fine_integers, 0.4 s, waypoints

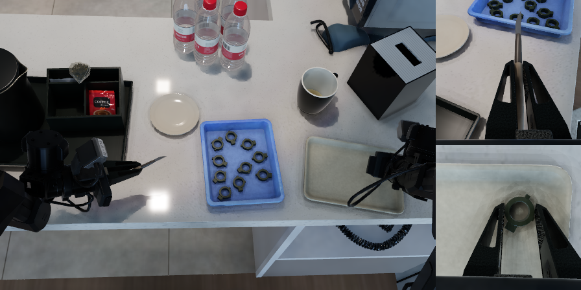R 427 -464 15, 57 -11 -82, -19 -98 0, 28. L 380 97 91, 33 -89 -31, -94 -34 0, 9. Camera 11 6 885, 47 -9 -88, -4 -100 8
42734,-46406,1466,29313,-2789,9305,2776,37952,9721,9115,17280,-12051,12548,865

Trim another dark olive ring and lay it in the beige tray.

41986,-41309,6856,29296,-2508,9407,3767,37963,9707,9128,17287,-12073,12539,0
